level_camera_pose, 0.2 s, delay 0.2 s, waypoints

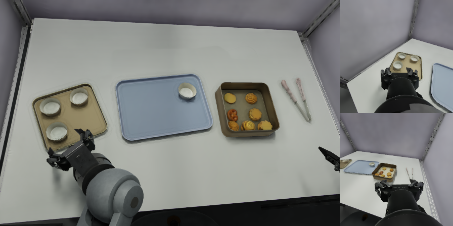R 540 547 200, -26 58 78, 94 -3 33, 102. L -196 652 205, -55 63 55, 71 0 70, 76. Camera 718, 14 90 42, 99 -15 0
R635637300474558578594497533102 L451663301445563555571500570076

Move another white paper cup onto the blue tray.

L450665302445563555571500571071
